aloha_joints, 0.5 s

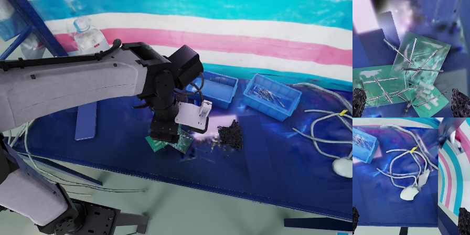R joints -14 78 98 -85 -7 -12, 276 -353 310, 45 2 -89, -1 -100 -2, 94. L joints -36 104 73 -55 4 54, 269 104 64, 0 -8 -100, -100 1 0, 82. Camera 56 4 566, 43 18 -89, 21 -97 -10
[-0.624, 1.822, 1.274, -0.966, 0.065, 0.944, 0.87, -0.239, 1.360, 1.717, -1.479, -0.121, -0.206, 1.00]

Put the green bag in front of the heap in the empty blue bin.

[-0.662, 1.878, 1.290, -0.956, 0.020, 1.215, 0.87, -0.239, 1.360, 1.717, -1.479, -0.121, -0.206, 1.00]
